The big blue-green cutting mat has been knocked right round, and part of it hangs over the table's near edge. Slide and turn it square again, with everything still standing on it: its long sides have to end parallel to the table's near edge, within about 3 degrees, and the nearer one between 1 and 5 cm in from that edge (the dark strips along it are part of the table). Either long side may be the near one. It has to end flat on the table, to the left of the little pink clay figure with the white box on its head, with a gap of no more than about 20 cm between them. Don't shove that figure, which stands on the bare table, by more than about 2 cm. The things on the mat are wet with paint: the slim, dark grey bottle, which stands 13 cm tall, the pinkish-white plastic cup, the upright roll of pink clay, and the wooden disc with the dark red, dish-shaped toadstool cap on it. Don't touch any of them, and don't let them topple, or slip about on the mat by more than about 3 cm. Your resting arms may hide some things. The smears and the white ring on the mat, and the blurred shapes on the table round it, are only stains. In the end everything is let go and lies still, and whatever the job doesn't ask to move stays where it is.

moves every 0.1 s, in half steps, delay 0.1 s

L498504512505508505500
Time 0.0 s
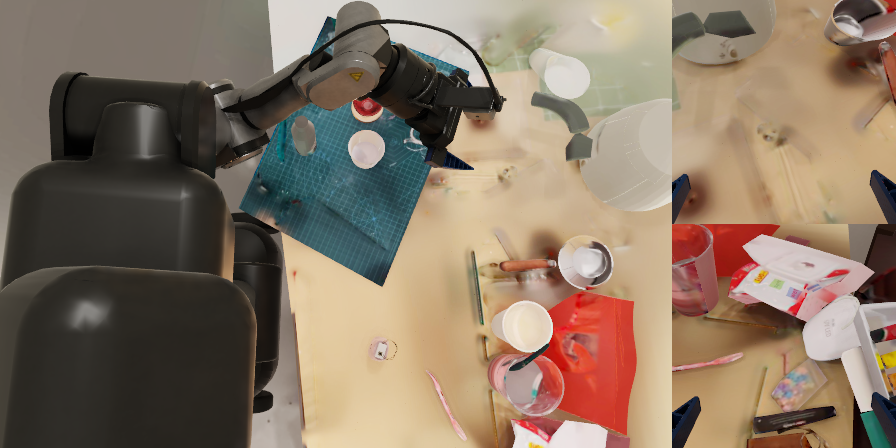C580 R533698164577560521527499404101e422684160 L560700319578559478471502404101e454689324

L495510526513518512500
L494514548524530517500e517442601
L492518562529538522500e521422618
L489526569535540523500
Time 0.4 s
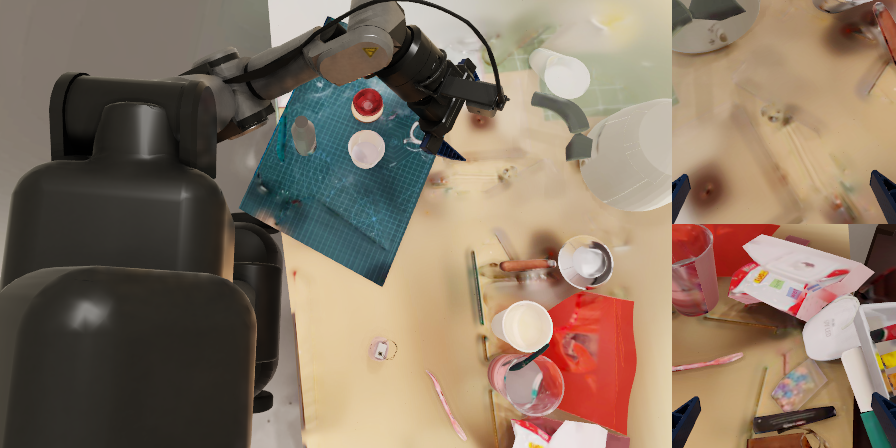C580 R533698164577560521527499404101e422684160 L558703327565571472451511414101e457681337

L489528567535542523500
L490528565536544521500e534416567
L491526567536544519500e531414560
L489532569538542519500
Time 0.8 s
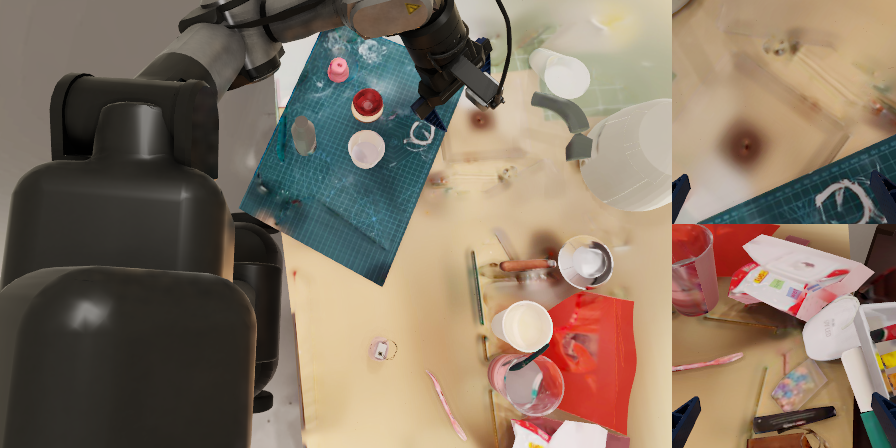C580 R533698164577560521527499404101e422684160 L556709340545586476424522439101e464666351

L492532563538542517500
L492532560536544517500e536442521
L493534558536544517500e534442516
L492536560538544515500
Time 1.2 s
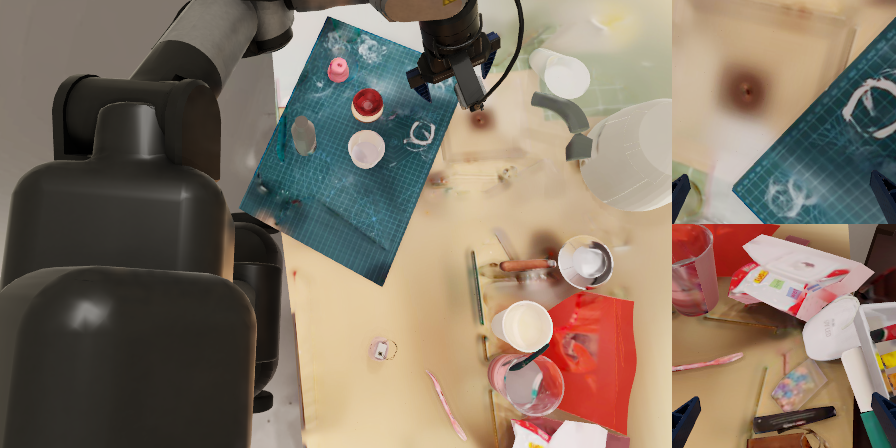C580 R533698164577560521527499404101e422684160 L554717354526596491405524479101e472655355

L495536552536544515500
L498534546536544517500
L499534540536544517500e535474494
L500538532534544518500e533476492
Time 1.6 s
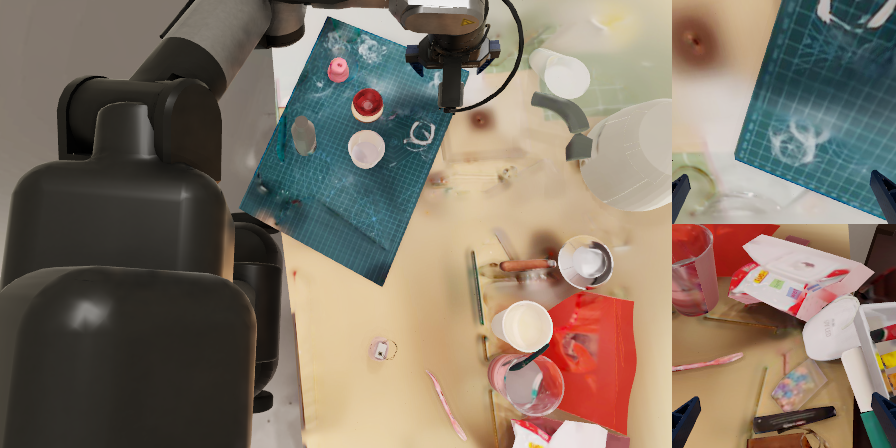C580 R533698164577560521527499404101e422684160 L554724362517598507402516513101e478651354

L499536536538544519500
L503530525532538516500
L503528510525532513500
L503520508519522510500
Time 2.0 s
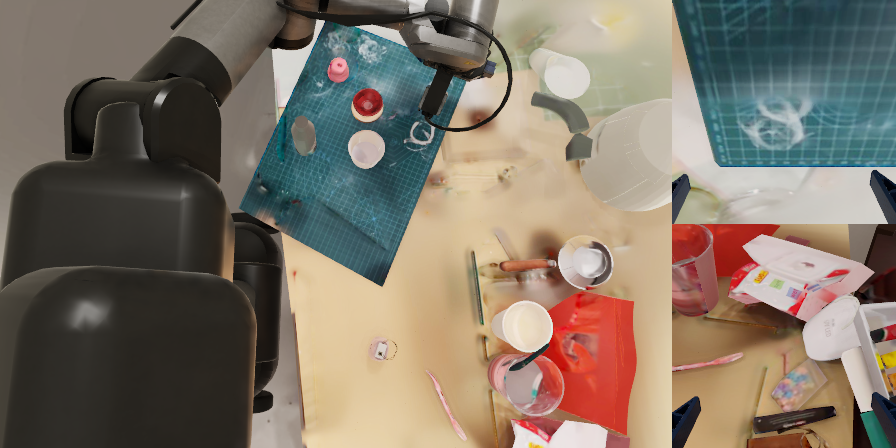C580 R533698164577560521527499404101e422684160 L554731369509595528410496543101e484650351

L501514504515516508500e517490494
L500506500508508503500e510486499
hold
hold
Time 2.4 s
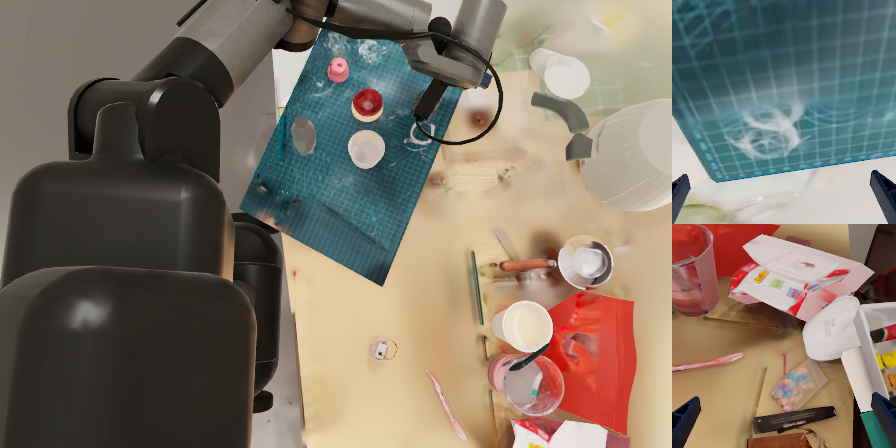C580 R533698164577560521527499404101e422684160 L554732369509594532412492547101e486649350

hold
hold
L502504502
L506508503
L508510501
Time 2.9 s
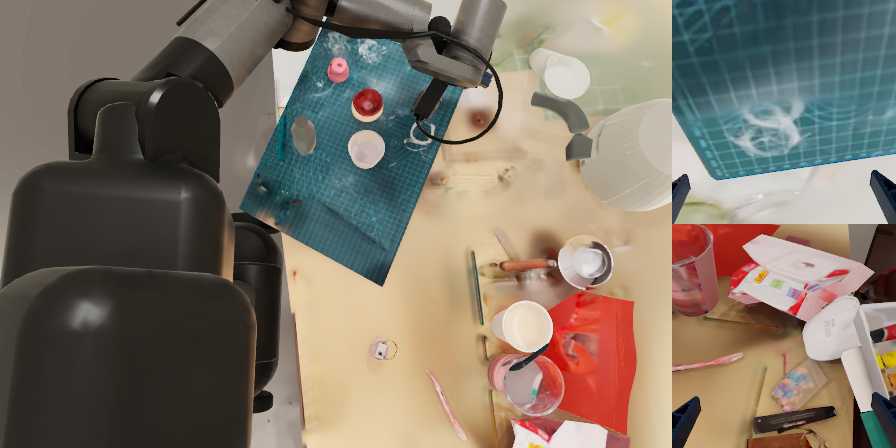C580 R533698164577560521527499404101e422684160 L555733369509594532412492547101e486649350

L506508497
L504508499
L506510501e515490494
L506512499e515490494
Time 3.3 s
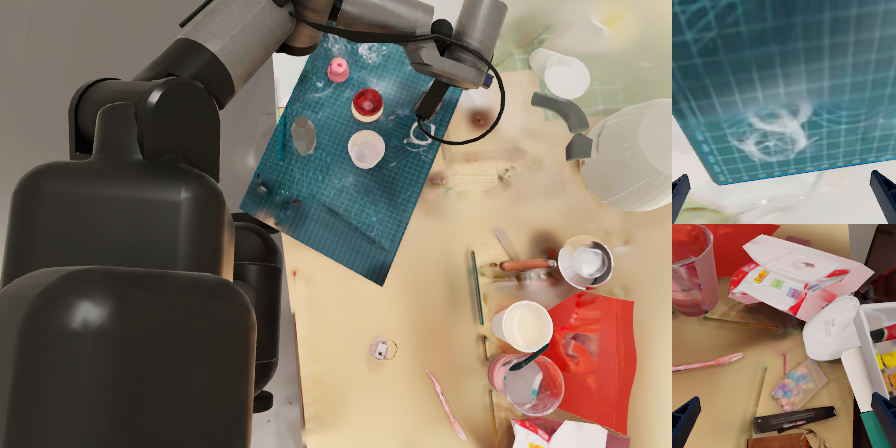C580 R533698164577560521527499404101e422684160 L556735369509594532412492547101e487650349

L505506505
L504506502
L504510499
L502510498
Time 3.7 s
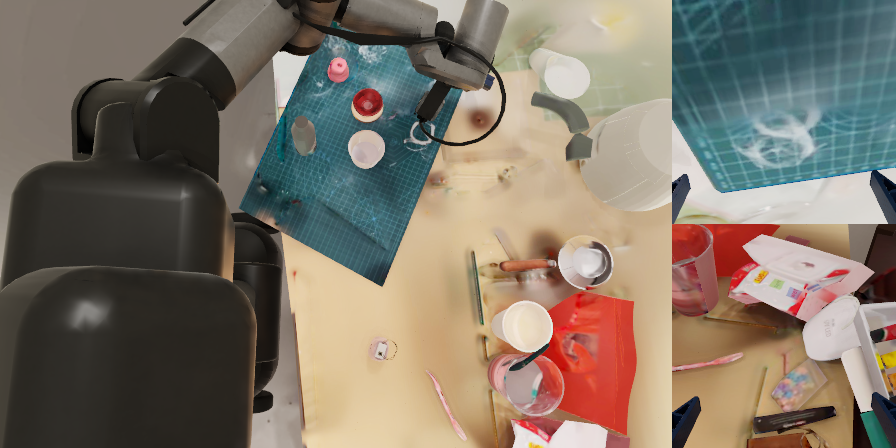C580 R533698164577560521527499404101e422684160 L557736370509594532412492547101e489649348

L502508498
L502506500
L500506498e508492497
L500504498e508490497
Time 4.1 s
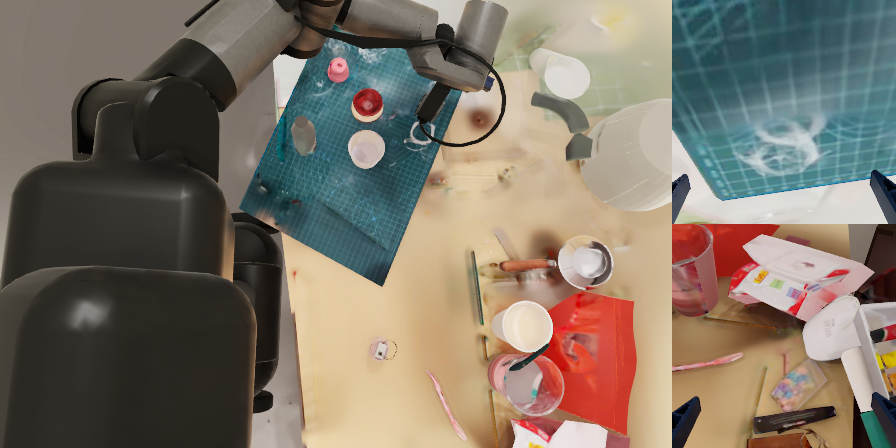C580 R533698164577560521527499404101e422684160 L557738369509594532412492547101e489650348

L499502504
L502502502
L500504500
L500506498
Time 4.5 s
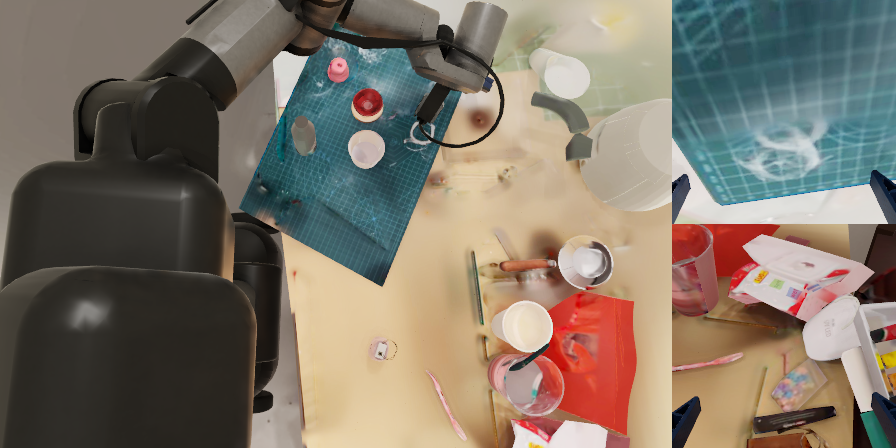C580 R533698164577560521527499404101e422684160 L557738370509594532412492547101e490649348

L500506498
L500506500
L500506500
L500500500
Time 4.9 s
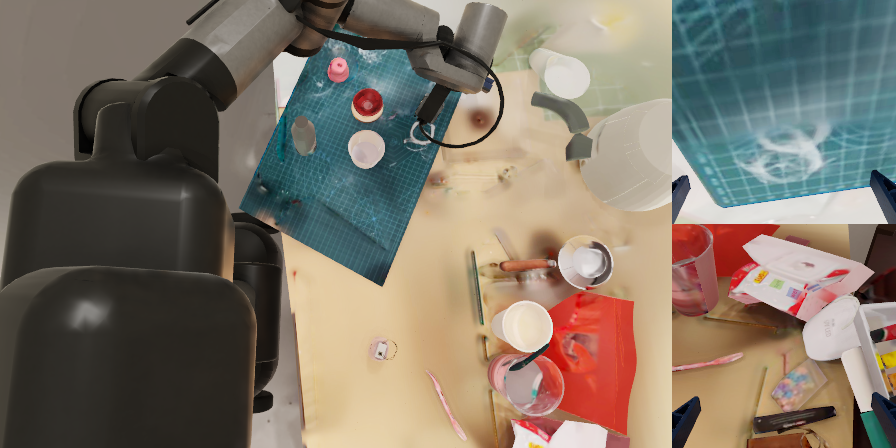C580 R533698164577560521527499404101e422684160 L557738370509594532412492547101e490649348

hold
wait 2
L498502502
L494504503
L489504505
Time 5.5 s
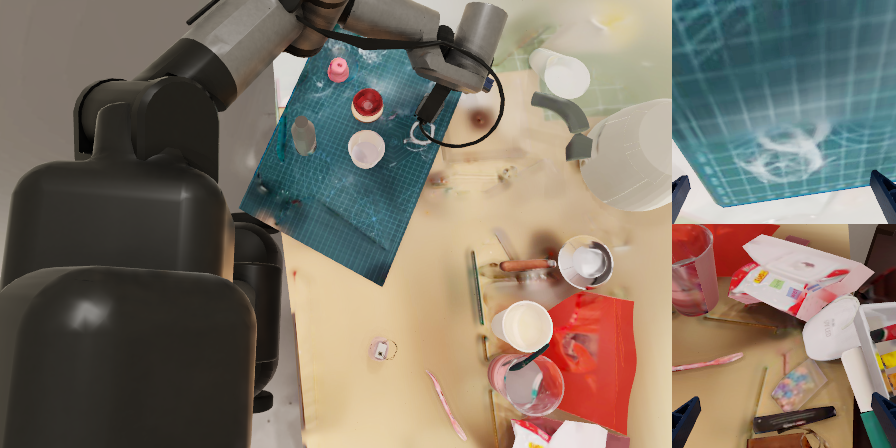C580 R533698164577560521527499404101e422684160 L557738370509594532412492548101e489649348

L485506506
L479506509500498500500
L474506511500496500500
L472506511500494502500
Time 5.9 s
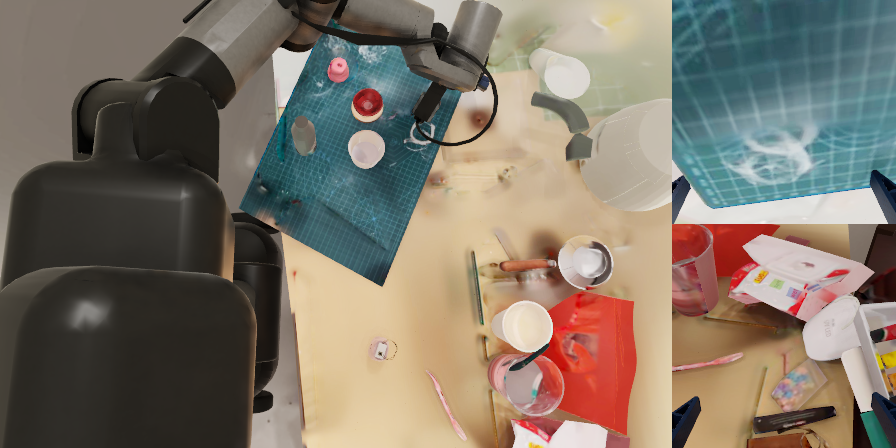C580 R533698164577560521527499404101e422684160 L555739371510594532412494547102e487648350

L470504512502494502500
L468504514501494504500
L468504514501494504500
L466504514502494502500
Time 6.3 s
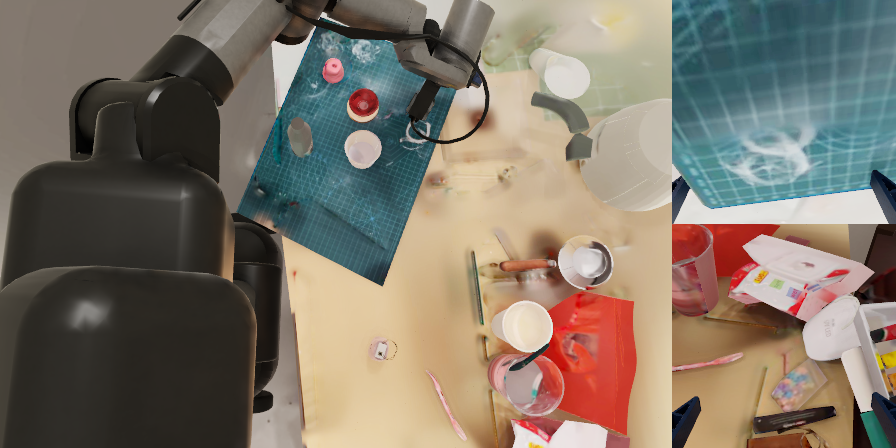C580 R533698164577560521527499404101e422684160 L551739372509594532410494543102e485647352

L466504514502494502500
L468504514501494504500
L468504514499494504500
L468504514499492504500
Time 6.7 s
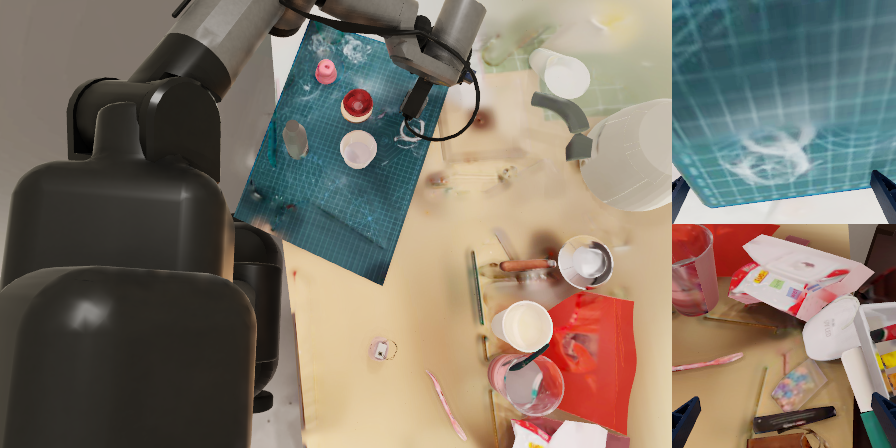C580 R533698164577560521527499404101e422684160 L546739374508594532408494540102e482646354

L468506512502492502500
L466504512502494502500
L466504514501494504500e489484511
L466504512501494504500e491484509
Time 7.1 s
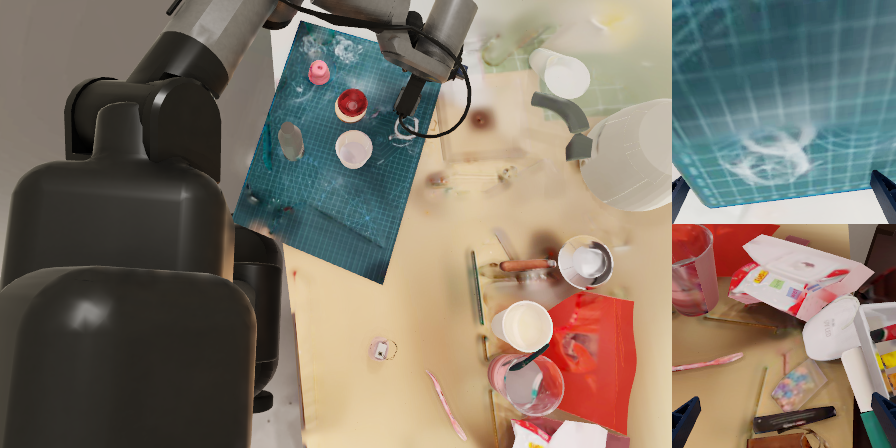C580 R533698164577560521527499404101e422684160 L543739375507594532407494536102e479645356

L466504512501494504500
L466504512502494502500
L466504512502494502500
L468504512501494504500
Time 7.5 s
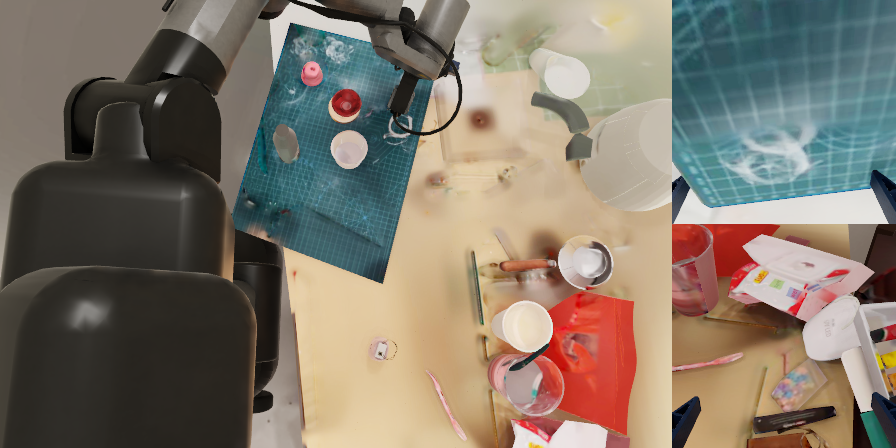C580 R533698164577560521527499404101e422684160 L538739376506594533406494533102e478642357

L466504510501494504500
L469504508501494504500
L475504507
L481506506
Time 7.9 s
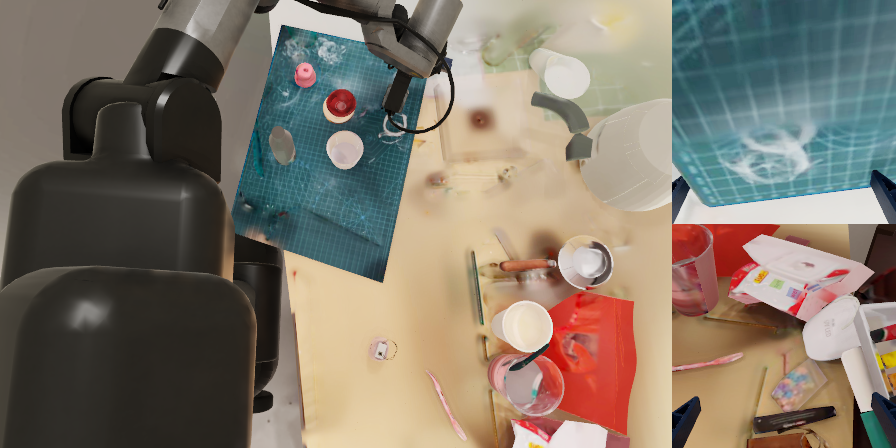C580 R533698164577560521527499404101e422684160 L535739377504594534405494530102e476641358

L485506506
L487506504
L487506504
L487504504
L487504504
L487506504
L487506504
L496498503
L506492501
L507488509494496501500
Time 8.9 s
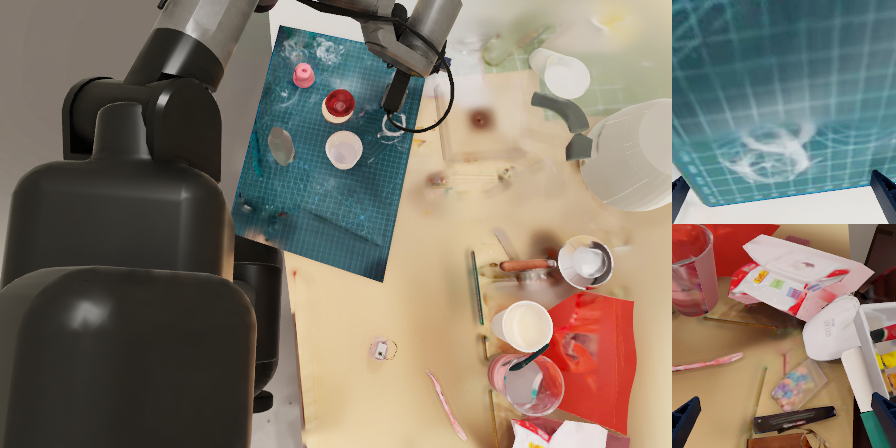C580 R533698164577560521527499404101e422684160 L535738377502595533405492529102e476640359

L506484517486496500500
L500472534476494499500
L497466542470492498500
L486462547468490496500
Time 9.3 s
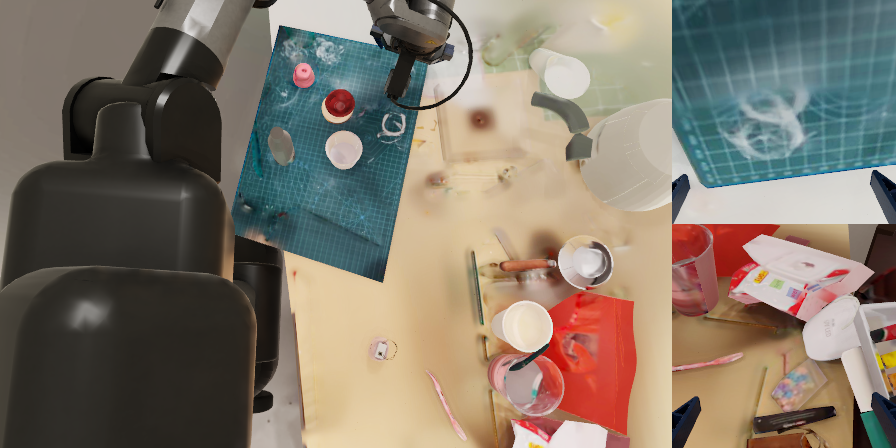C580 R533698164577560521527499404101e422684160 L534734382501599517404496528102e475638360

L477466537467490494500
L459468535465490493500
L450470528463492491500
L435474520465494490500
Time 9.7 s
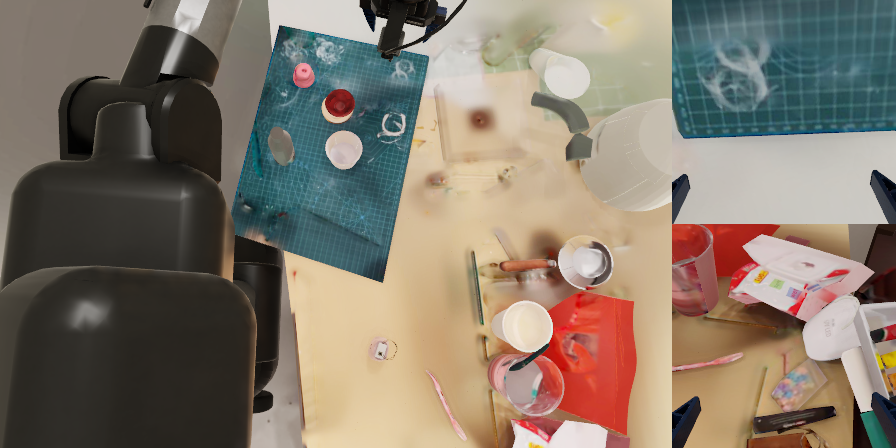C580 R533698164577560521527499404101e422684160 L526727387507599486403510523102e468635362

L424480512465496488500
L406486506466498486500
L397488499466498484500
L386494492470498486500
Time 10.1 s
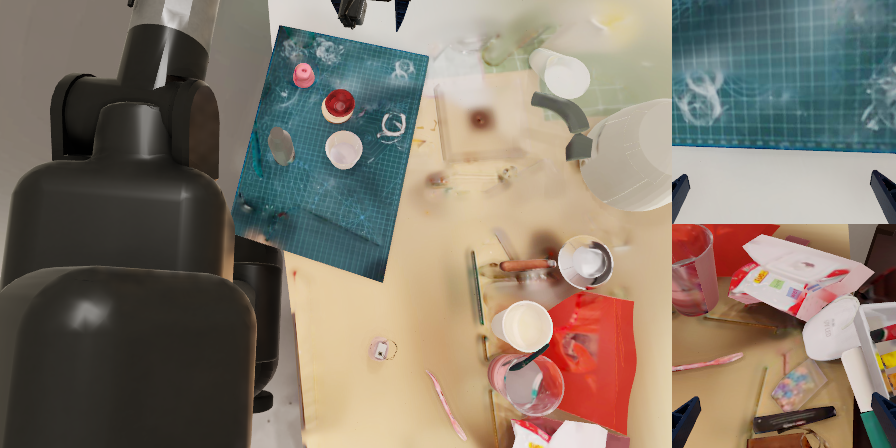C580 R533698164577560521527499404101e422684160 L510723386517591463405526520102e459635364

L383496485472500484500
L377496472472502482500
L374500462474502481500
L378500448476504481500
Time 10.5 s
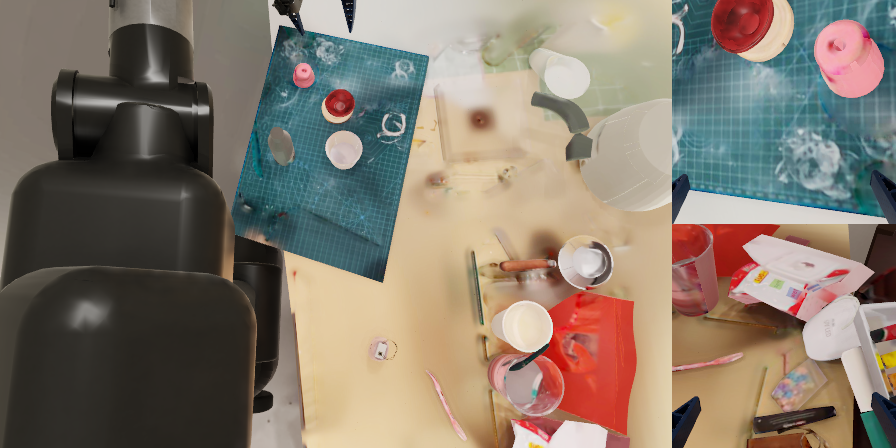C580 R533698164577560521527499404101e422684160 L487722380528578445411543516102e443635365

L383498439478504481500
L394496426484504482500
L399496419488504484500
L409494408490502485500
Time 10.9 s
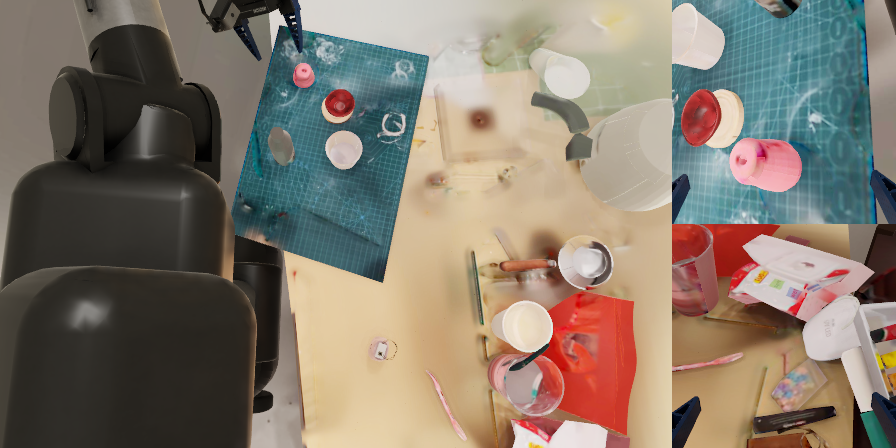C580 R533698164577560521527499404101e422684160 L466721365536566434420558514102e425632361

L418494401494500483500
L429492394496498485500e419454457
L436494389498498486500e423458452
L448498383500498488500
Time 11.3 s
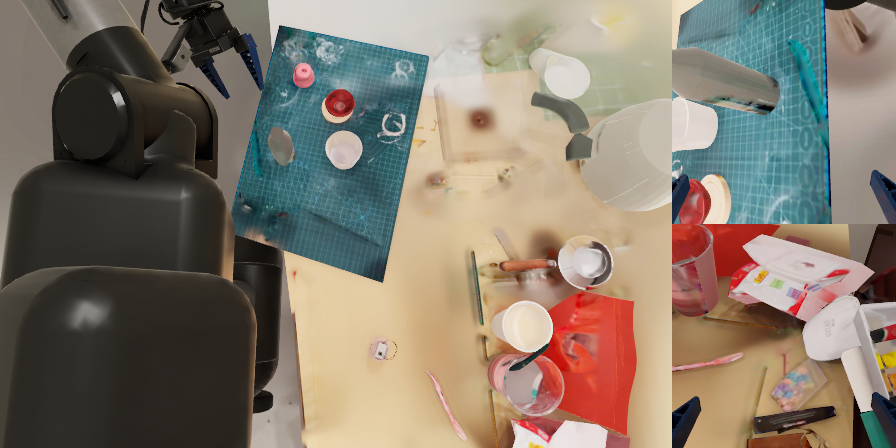C580 R533698164577560521527499404101e422684160 L451720343544559432428568513102e409625353

L459500380499498490500
L475504378501498490500
L484510375501498490500e435500427
L500514371501498492500e440510430
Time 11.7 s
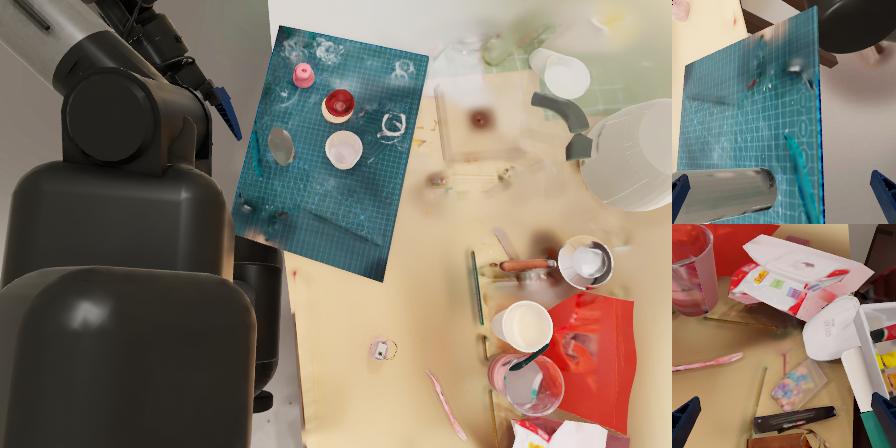C580 R533698164577560521527499404101e422684160 L445722318548556433433573513102e397622342

L516520375503498494500
L524518394
L525516412
L524512437502500498500e487520478
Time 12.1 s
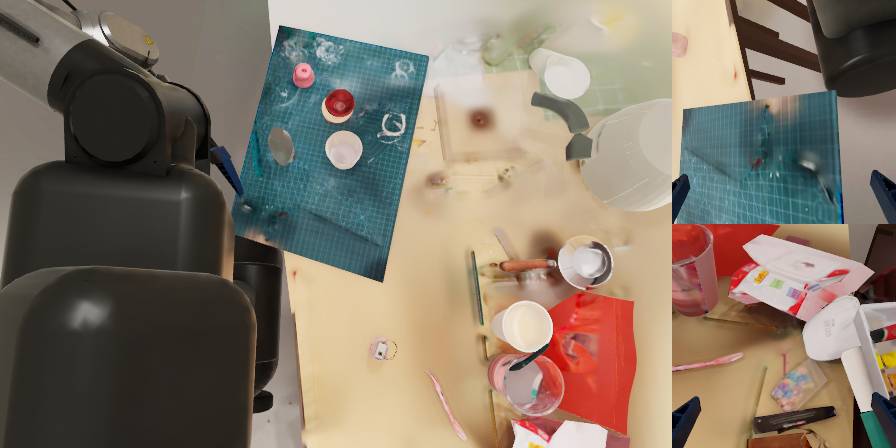C580 R533698164577560521527499404101e422684160 L449727294550557434434574514102e389624332

L520508452e487518478
L513506477
L505502493
hold
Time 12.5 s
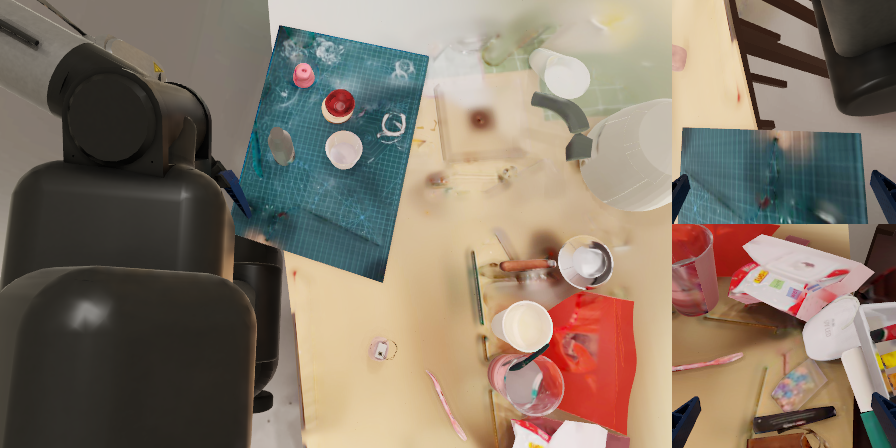C580 R533698164577560521527499404101e422684160 L451727290550557435435574514102e388627331

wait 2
L500510500
L502520500
L504522499
L508520497498502498500
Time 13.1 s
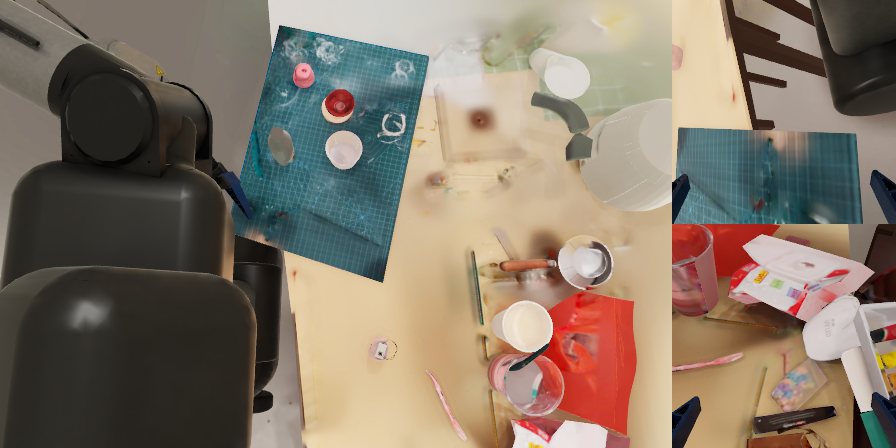C580 R533698164577560521527499404101e422684160 L452730290550557435435574514102e388629331

L514510498
L519502496499502496500
L523500495497500494500
L529498494495498493500
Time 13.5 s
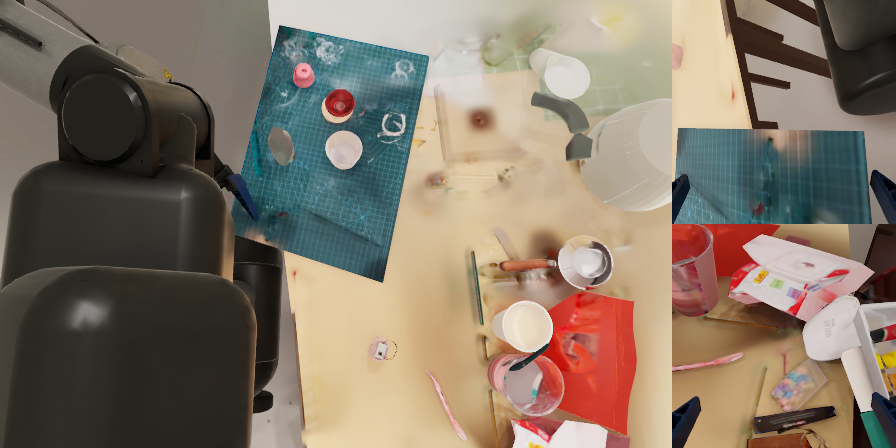C580 R533698164577560521527499404101e422684160 L456732289552554433437577513102e389634331

L531498494495496493500
L535496494495496493500
L535496496497494494500
L535496496497494492500e496524483
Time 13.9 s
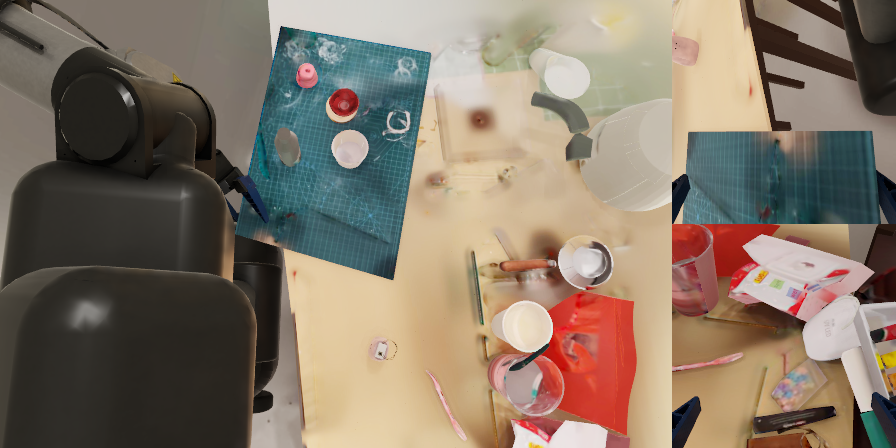C580 R533698164577560521527499404101e422684160 L462732288556549433440580509102e389638330

L535496496495494491500e496526481
L534496500497496492500
L530496502499496494500
L524498503499496496500
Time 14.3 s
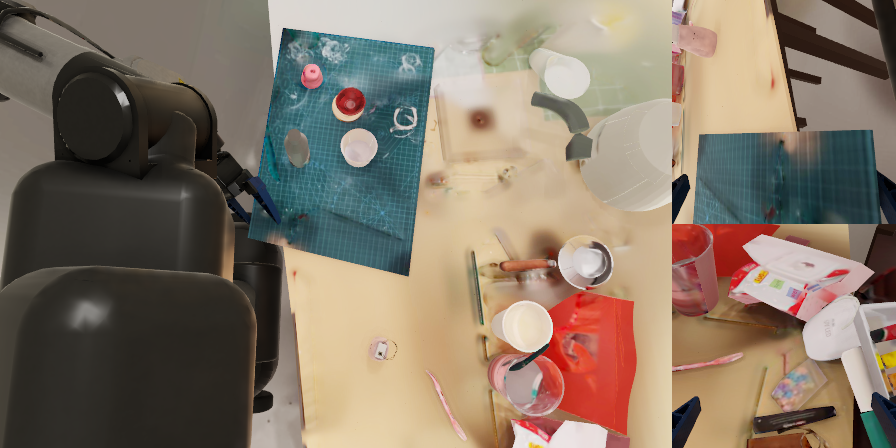C580 R533698164577560521527499404101e422684160 L467731287560546434443582506102e389642329

L514498502
L506498501
L504498502
L504498502
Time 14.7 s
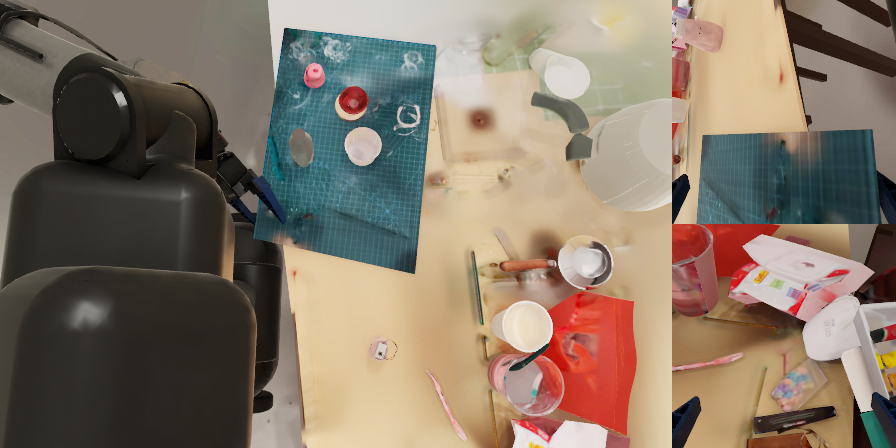C580 R533698164577560521527499404101e422684160 L468731287561545434444583505102e389643329

L504498502
L504498502
L504498502
hold
L506496499
L509492495
L511490491498498500500
L512490487
L516486484498498500500
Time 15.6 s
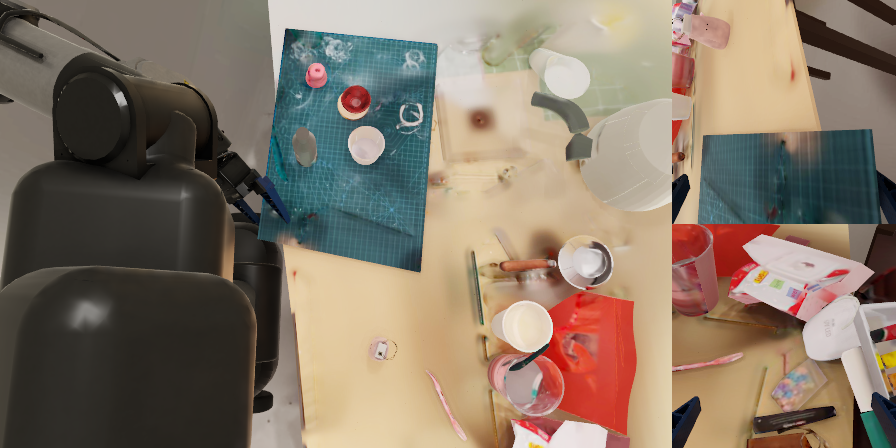C580 R533698164577560521527499404101e422684160 L471729286562544435444583503102e389643329

L521482480498498500500
L523486481498496500500
L523490481
L525494479498498500500
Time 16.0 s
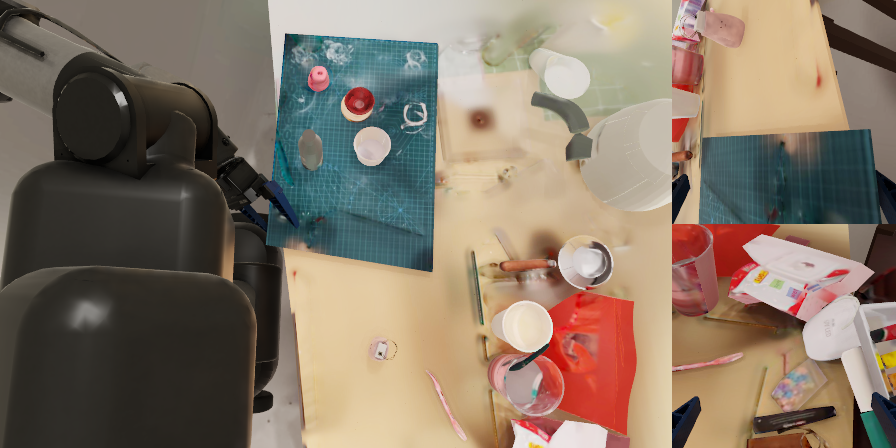C580 R533698164577560521527499404101e422684160 L476727283564544437444583501102e390643329

L525496479498496500500
L525498481e503518494
L525498481496498499500
L529496481496496498500
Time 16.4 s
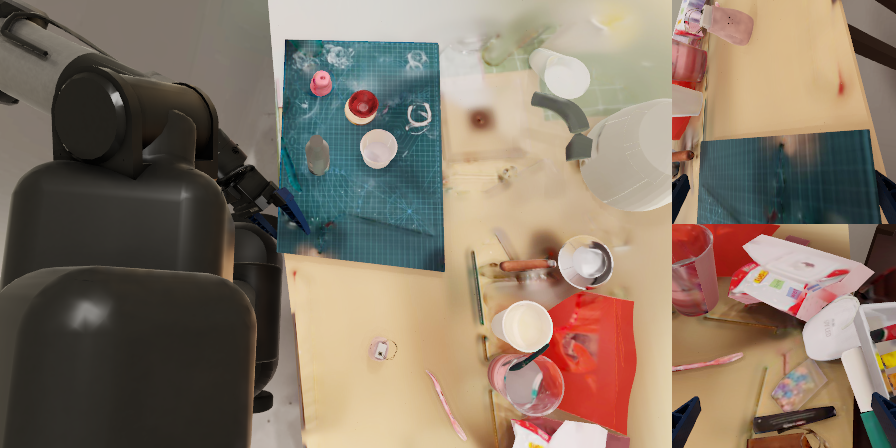C580 R533698164577560521527499404101e422684160 L482727279566543438444583498102e391646329

L526498483
L526498483498496500500
L526498483
L527498481498496498500
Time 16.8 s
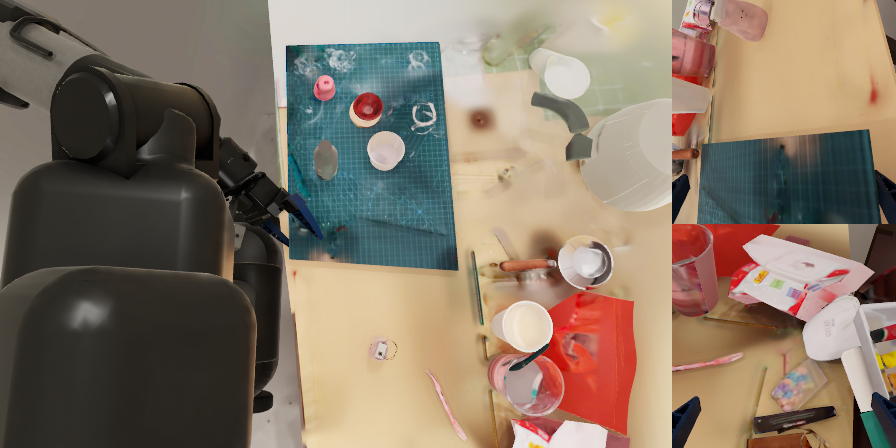C580 R533698164577560521527499404101e422684160 L486727277567542439444582495102e392650330

L526498483498496498500
L524500485500496500500
L520500486500496500500
L513500490
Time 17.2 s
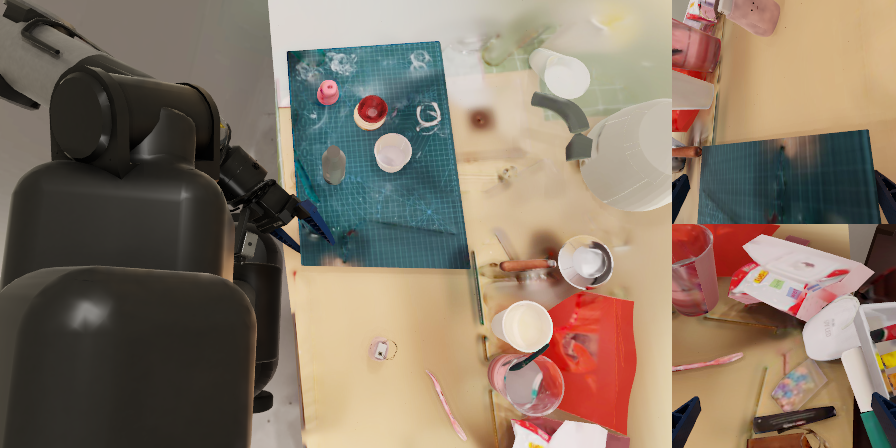C580 R533698164577560521527499404101e422684160 L491727275570542442444583493102e395653331

L511500491
L507504495500500502500
L502508496499500506500e516502520
L498506498498500512500
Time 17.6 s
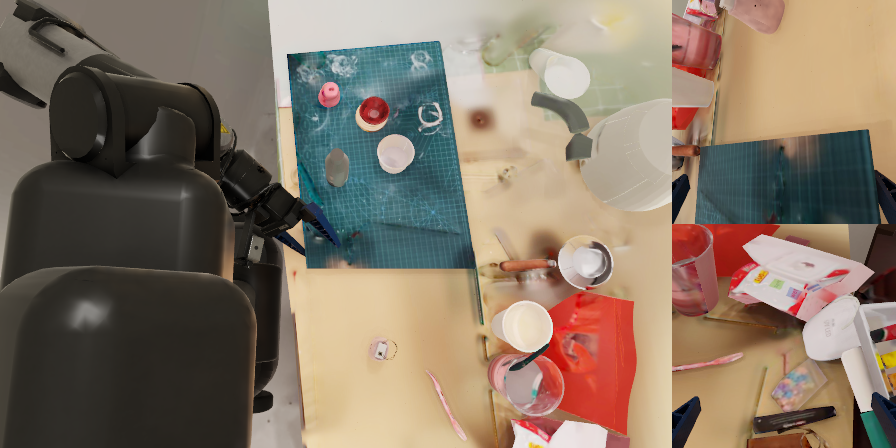C580 R533698164577560521527499404101e422684160 L493728274569543442442581491102e397654334

L497504496498502514500
L491502495498504512500
L487502494498502512500
L481500492498502512500
